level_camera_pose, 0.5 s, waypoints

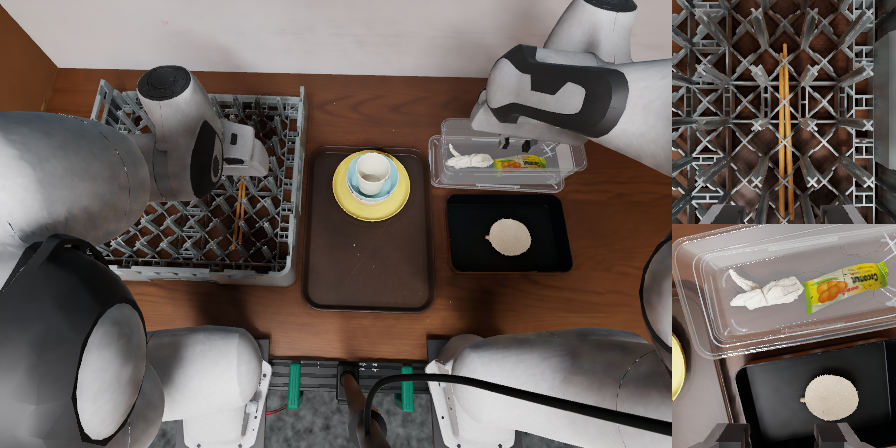R 342 673 390, -3 98 -17, 98 -1 -18, 30. L -225 723 349, 0 100 0, 100 0 -4, 35. Camera 911, 0 95 32, 100 0 0
R585668347497598483598499482030 L444681337500600500600500496035

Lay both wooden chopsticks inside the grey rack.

L444675335500600500600500496035
